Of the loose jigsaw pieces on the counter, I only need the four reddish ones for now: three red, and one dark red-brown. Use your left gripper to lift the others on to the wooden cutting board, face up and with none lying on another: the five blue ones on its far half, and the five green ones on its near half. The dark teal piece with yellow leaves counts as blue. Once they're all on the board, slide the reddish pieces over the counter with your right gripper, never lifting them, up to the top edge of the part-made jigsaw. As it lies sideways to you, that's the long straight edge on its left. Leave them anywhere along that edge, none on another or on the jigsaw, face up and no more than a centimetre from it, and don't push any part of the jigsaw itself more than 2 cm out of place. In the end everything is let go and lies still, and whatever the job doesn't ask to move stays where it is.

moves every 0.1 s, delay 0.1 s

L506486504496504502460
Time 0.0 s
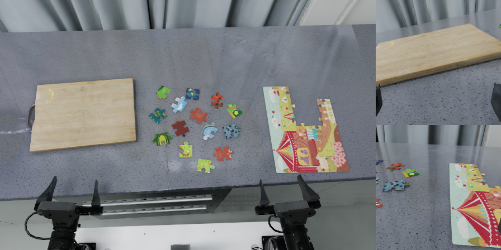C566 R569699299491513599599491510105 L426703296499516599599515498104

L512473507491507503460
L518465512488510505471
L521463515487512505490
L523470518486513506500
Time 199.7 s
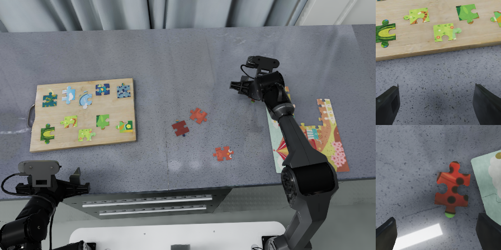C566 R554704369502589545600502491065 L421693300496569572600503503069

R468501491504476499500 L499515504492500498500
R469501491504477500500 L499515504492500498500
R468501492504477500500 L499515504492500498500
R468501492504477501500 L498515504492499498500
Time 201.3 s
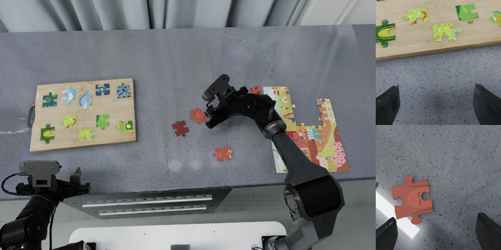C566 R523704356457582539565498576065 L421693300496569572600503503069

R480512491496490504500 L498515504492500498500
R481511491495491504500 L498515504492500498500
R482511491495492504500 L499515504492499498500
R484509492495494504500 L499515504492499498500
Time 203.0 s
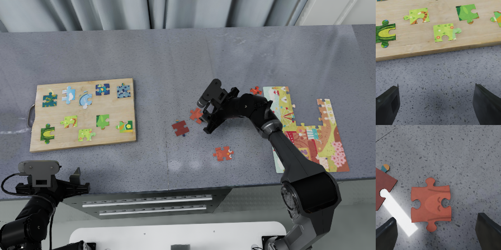C566 R519706354452581533554498584065 L421693300496569572600503503069

R494502499497501503500 L499515504492500498500
R494502499497501503500 L499515504492500498500
R494502499497500503500 L499515504492499498500
R494502499497500503500 L498515504492499498500
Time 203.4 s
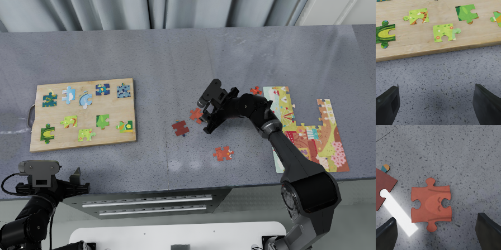C566 R519707354451581533554498584065 L421693300496569572600503503069

R495501498498500502500 L498515504492499498500
R496501498 L498515504492500498500
R496501498498500502500 L498515504492500498500
R496501498498500502500 L498515504492500498500
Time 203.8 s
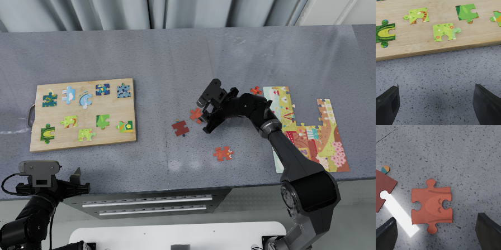C566 R519707354451581533554498584065 L421693300496569572600503503069

R496501498 L498515504492500498500
R495501498 L498515504492499498500
R496501498 L499515504492499498500
R496501498 L498515504492499498500
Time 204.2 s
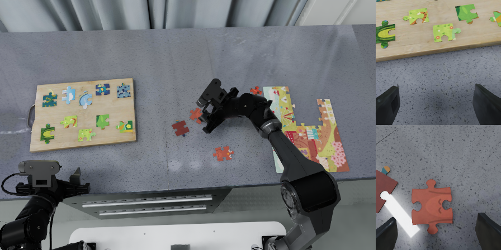C566 R518707354451581533555499584065 L421693300496569572600503503069

R497501498 L498515504492500498500
R497501498 L498515504492500498500
R497501498 L499515504492500498500
R497501498 L498515504492500498500
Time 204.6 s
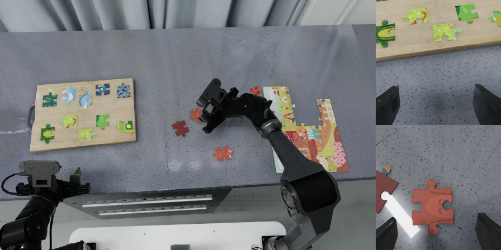C566 R518707354451581533555499584065 L421693300496569572600504503069

R497501498 L498515504492499498500
R497501498 L498515504492499498500
R498501499 L498515504492499498500
L498515504492500498500
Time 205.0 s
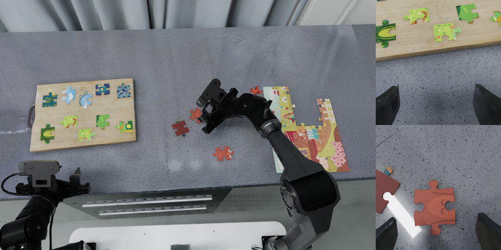C566 R518707354450581532555500584065 L421693300495569572600503503069

L499515504492500498500
L499515504492500498500
L499515504492500498500
L498515504492500498500
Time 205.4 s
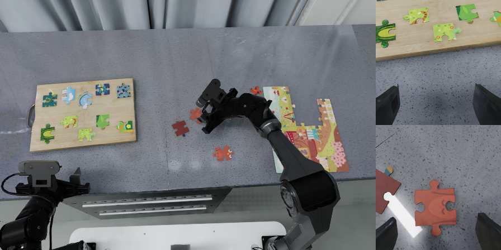C566 R518707354450581532554501584065 L421693300496569572600503503069

R494511501501501500500 L498515504492500498500
R489522502502501500500 L498515504492500498500
R491526503 L499515504492499498500
R496526502 L499515504492499498500
R500520502 L498515504492499497500
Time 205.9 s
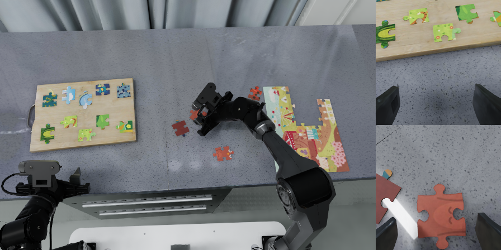C566 R514714354450580532555501583065 L421693300496569572600503503069

R502516502501500498500 L498515504492500498500
R502513501 L498515504492500498500
R502511500499500498500 L498515504492500498500
R502509499499500498495 L498515504492500498500
